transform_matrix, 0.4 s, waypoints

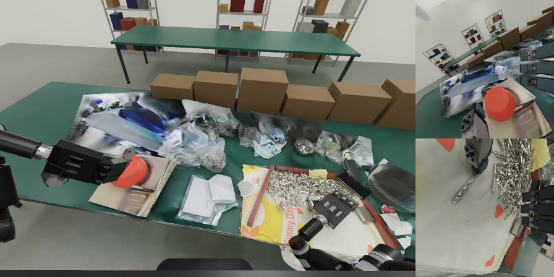R 446 -592 27, 5 -16 -99, 10 98 -15, 114, tips -113 -42 144, -162 -174 129, -137 -196 130, -109 -214 123. L 477 410 384, 90 29 -33, 30 -95 -2, 114, tips -112 41 144, -161 174 130, -136 197 129, -109 215 122. Base. Camera 42 0 908, 72 -1 -70, 0 -100 1
right matrix: -0.993 0.105 0.052 0.446 0.095 0.983 -0.159 -0.592 -0.067 -0.153 -0.986 0.027; gripper: 0.114; thumb: -0.113 -0.042 0.144; index: -0.162 -0.174 0.129; middle: -0.137 -0.196 0.130; ring: -0.109 -0.214 0.123
left matrix: 0.325 0.302 0.896 0.477 0.080 -0.953 0.293 0.410 0.942 -0.023 -0.334 0.384; gripper: 0.114; thumb: -0.112 0.041 0.144; index: -0.161 0.174 0.130; middle: -0.136 0.197 0.129; ring: -0.109 0.215 0.122
base: 0.000 0.000 0.000

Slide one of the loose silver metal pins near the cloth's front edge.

right matrix: -0.993 0.105 0.053 0.444 0.095 0.983 -0.159 -0.592 -0.069 -0.153 -0.986 0.027; thumb: -0.113 -0.042 0.143; middle: -0.136 -0.195 0.131
left matrix: 0.323 0.301 0.897 0.477 0.079 -0.953 0.292 0.410 0.943 -0.023 -0.332 0.384; index: -0.160 0.174 0.130
